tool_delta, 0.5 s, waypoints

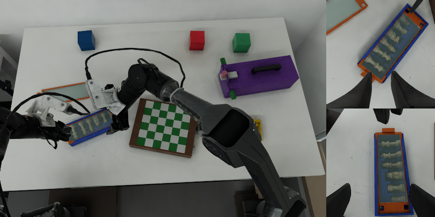R -173 773 272, -57 79 -23, -37 0 93, 80. L -294 754 237, 27 92 27, 88 -13 -45, 25. Camera 853, 0 93 37, 100 0 0

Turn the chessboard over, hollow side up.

R342410387471470539448 L561559466473519435501
